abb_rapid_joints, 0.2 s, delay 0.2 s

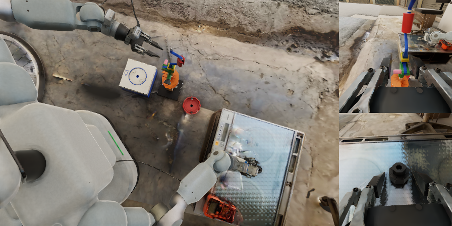R joints -43 58 6 65 62 -4 52, 603 -560 202, 55 -66 -52, -77 -64 0, 62. L joints 27 -4 31 -108 -72 -7 30, 476 188 478, 53 -80 -29, -82 -57 7, 36. Camera 319 -126 1253, 6 9 -99, 83 -56 0
T_ROB_R: MoveAbsJ [-42.7,57.7,6.2,64.9,62.1,-3.6,51.9], vmax, fine, tool0;
T_ROB_R: g_MoveTo 61.7;
T_ROB_L: MoveAbsJ [26.8,-4.0,30.9,-107.9,-72.3,-6.6,30.3], vmax, fine, tool0;
T_ROB_L: g_MoveTo 35.9;

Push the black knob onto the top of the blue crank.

T_ROB_R: MoveAbsJ [-42.6,57.7,6.1,64.9,62.1,-3.6,51.9], vmax, fine, tool0;
T_ROB_R: g_MoveTo 20.8;
